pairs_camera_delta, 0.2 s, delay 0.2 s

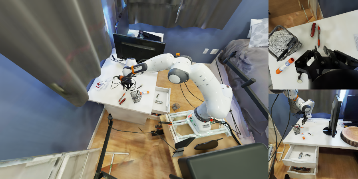R -95 -4 1160, -19 80 57, -88 -40 27, 36. Camera 1046, 0 -55 -84

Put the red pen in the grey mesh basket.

position x=-5 y=-2 z=+2 rotation rx=-0.4 ry=-0.3 rz=+0.6 grip=-1
